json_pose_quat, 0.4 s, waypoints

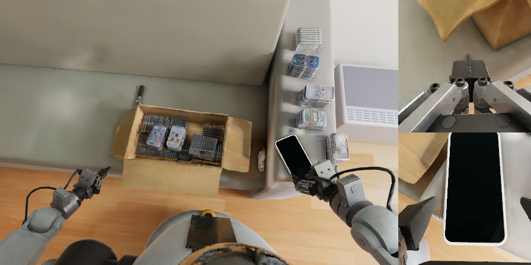R 300 -283 280, 57 20 -80, 46 -88 11, 91. L 272 405 74, 74 -35 -57, -43 -90 0, 0. Camera 116 33 1101, 31 3 -95, 10 -100 0
{"right": {"position": [0.300, -0.283, 0.280], "rotation": [0.025, -0.917, -0.241, -0.317], "gripper": 0.091}, "left": {"position": [0.272, 0.405, 0.074], "rotation": [0.101, 0.864, -0.198, 0.451], "gripper": 0.000}}

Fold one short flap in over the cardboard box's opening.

{"right": {"position": [0.307, -0.266, 0.280], "rotation": [0.028, -0.918, -0.239, -0.316], "gripper": 0.039}, "left": {"position": [0.272, 0.403, 0.065], "rotation": [0.102, 0.865, -0.198, 0.450]}}
